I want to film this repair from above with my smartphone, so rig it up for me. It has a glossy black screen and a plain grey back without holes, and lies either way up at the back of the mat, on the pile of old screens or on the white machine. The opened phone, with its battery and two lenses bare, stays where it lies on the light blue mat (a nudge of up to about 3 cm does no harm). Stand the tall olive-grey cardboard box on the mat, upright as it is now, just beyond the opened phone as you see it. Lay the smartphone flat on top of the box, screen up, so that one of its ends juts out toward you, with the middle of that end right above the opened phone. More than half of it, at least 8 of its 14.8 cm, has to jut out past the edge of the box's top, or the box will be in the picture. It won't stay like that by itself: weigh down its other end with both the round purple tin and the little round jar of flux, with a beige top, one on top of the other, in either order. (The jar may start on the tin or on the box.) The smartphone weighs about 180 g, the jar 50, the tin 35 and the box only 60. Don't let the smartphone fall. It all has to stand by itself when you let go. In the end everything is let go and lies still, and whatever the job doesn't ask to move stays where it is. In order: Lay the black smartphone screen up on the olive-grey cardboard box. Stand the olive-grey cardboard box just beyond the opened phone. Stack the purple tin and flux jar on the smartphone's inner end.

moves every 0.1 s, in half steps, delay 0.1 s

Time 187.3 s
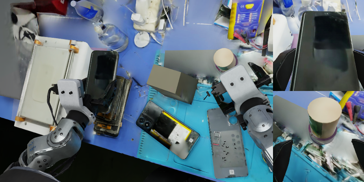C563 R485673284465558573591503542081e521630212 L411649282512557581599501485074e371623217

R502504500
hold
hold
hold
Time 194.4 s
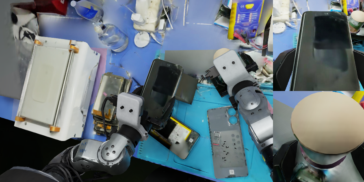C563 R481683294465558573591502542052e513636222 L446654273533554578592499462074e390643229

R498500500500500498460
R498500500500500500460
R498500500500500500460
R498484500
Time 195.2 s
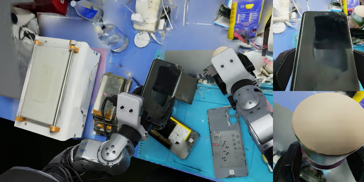C563 R481671294466560573591500542052e516631224 L446654273533554578592499462074e390643229

R461370508501490506490
R446380504499478506490
R441396494498468504490
R443422490498460502490
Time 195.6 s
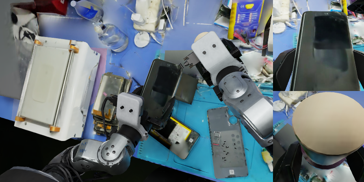C563 R473653296458559569585501552052e518625229 L446654273533554578592499462074e390643229

R446442486498458504490
R456466487498462502490
R466480487498466502490
R475486495502470500490
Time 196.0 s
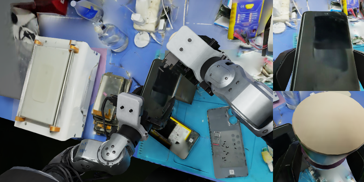C563 R464646292441560554569503572052e518619234 L446654273533554578592499462074e390643229

R476486497504472502490
R476488497504472502490
R478488498504472502490
R486488503504482502490
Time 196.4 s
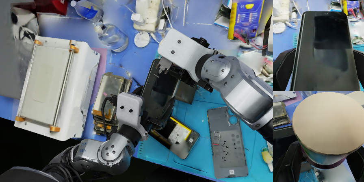C563 R459645290432560542554503584052e518617237 L446654273533554578592499462074e390643229

R488490503504484502490
R486492499504482502490
R484490500506480501490
R484490502506482501490
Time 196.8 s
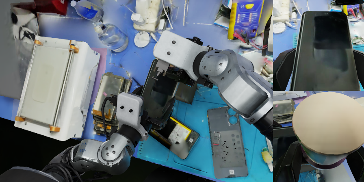C563 R457645289428560534545502590052e517616238 L446654273533554578592499462074e390643229

R488490503504486502490
R488490503504488502490
R490492503504488502490
R488492503504486504490
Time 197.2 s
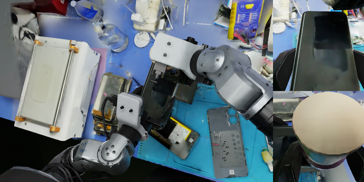C563 R455646288425560528536502593052e516615239 L446654273533554578592499462074e390643229

R490490505504488504490
R490490505504490502490
R490490505504490502490
R492490503504490502490
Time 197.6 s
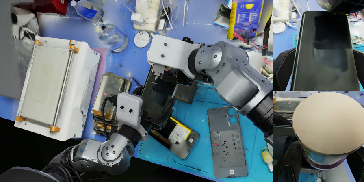C563 R453646287423560522529502596052e515615241 L446654273533554578592499462074e390643229

R494490505504492504490
R492488505504492504490
R490488505506492503490
R490490505506492501490
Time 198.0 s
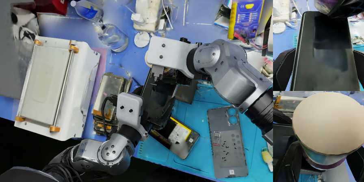C563 R452647287422560518524502597052e514615241 L446654273533554578592499462074e390643229

R492490505504490502490
R492490505504490502490
R492490505504490504490
R492490505504492504490
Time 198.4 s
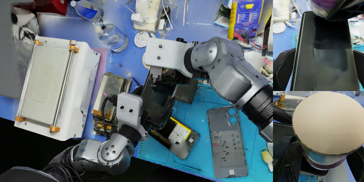C563 R451647286421560514518501598052e513615242 L446654273533554578592499462074e390643229

R495488507504494502490
R497488506
R497488508
R497488508
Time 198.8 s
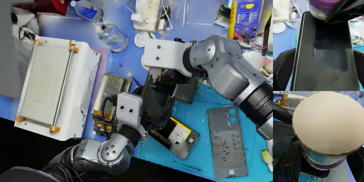C563 R450647286421560512515501599052e512615243 L446654273533554578592499462074e390643229

R499486508
R499486508
R499488506
R499490506
